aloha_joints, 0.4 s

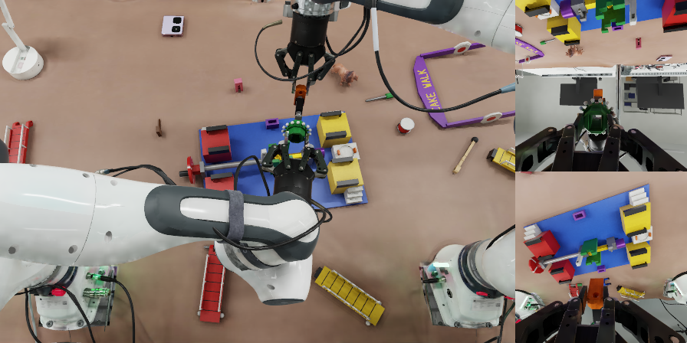R joints 19 24 25 -83 12 87 51, 389 -80 310, -47 5 -88, -12 -99 0, 25. L joints -94 13 4 -119 83 105 48, 248 -61 327, 97 -11 -23, 12 99 -1, 36. Camera -94 15 1027, 35 1 -94, 1 -100 -1
[-1.647, 0.235, 0.065, -2.070, 1.455, 1.835, 0.843, 0.43, 0.339, 0.416, 0.433, -1.449, 0.206, 1.521, 0.883, 0.30]

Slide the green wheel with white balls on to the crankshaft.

[-1.641, 0.251, 0.079, -2.061, 1.470, 1.850, 0.832, 0.01, 0.339, 0.416, 0.433, -1.449, 0.206, 1.521, 0.883, 0.00]
